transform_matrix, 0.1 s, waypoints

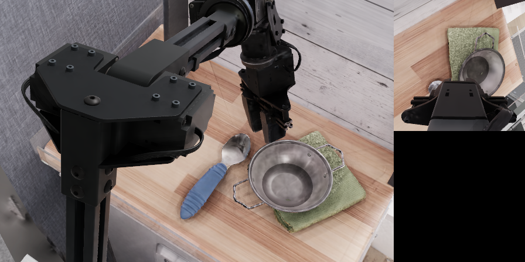R 330 21 64, -17 -33 -93, -44 -82 37, 24. Camera -12 -121 599, 45 32 -83, 58 -82 0
matrix: 0.885 -0.435 -0.168 0.330 -0.466 -0.819 -0.335 0.021 0.008 0.374 -0.927 0.064; gripper: 0.024

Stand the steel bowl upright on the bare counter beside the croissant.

matrix: 0.881 -0.441 -0.172 0.328 -0.474 -0.815 -0.334 0.019 0.007 0.376 -0.927 0.058; gripper: 0.023
